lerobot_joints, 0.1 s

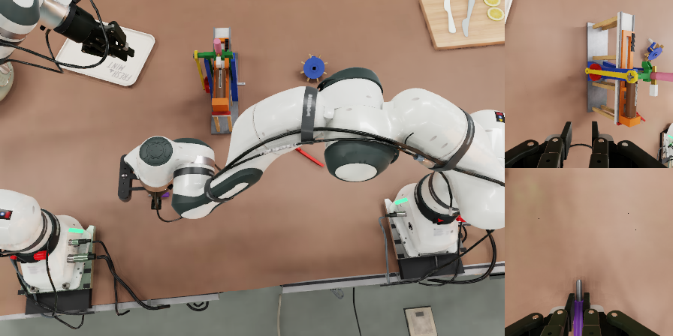R joints 74 54 9 -83 -11 150 0, 110 246 16, 1 25 -97, 100 -5 0, 14. L joints -12 -14 -8 -140 -45 127 13, 416 256 286, -4 -57 -82, -6 -82 57, 26. Camera -210 -24 1088, 33 -2 -94, -9 -100 -1
{"right_j1.pos": 73.9, "right_j2.pos": 53.6, "right_j3.pos": 8.8, "right_j4.pos": -82.7, "right_j5.pos": -11.2, "right_j6.pos": 149.9, "right_j7.pos": -0.2, "right_grip.pos": 15, "left_j1.pos": -11.9, "left_j2.pos": -13.9, "left_j3.pos": -7.7, "left_j4.pos": -139.8, "left_j5.pos": -45.2, "left_j6.pos": 126.5, "left_j7.pos": 12.5, "left_grip.pos": 29}

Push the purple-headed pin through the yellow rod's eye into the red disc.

{"right_j1.pos": 74.0, "right_j2.pos": 53.9, "right_j3.pos": 8.8, "right_j4.pos": -82.0, "right_j5.pos": -11.1, "right_j6.pos": 149.6, "right_j7.pos": -0.2, "right_grip.pos": 0, "left_j1.pos": -11.9, "left_j2.pos": -13.9, "left_j3.pos": -7.7, "left_j4.pos": -139.8, "left_j5.pos": -45.2, "left_j6.pos": 126.5, "left_j7.pos": 12.5, "left_grip.pos": 29}
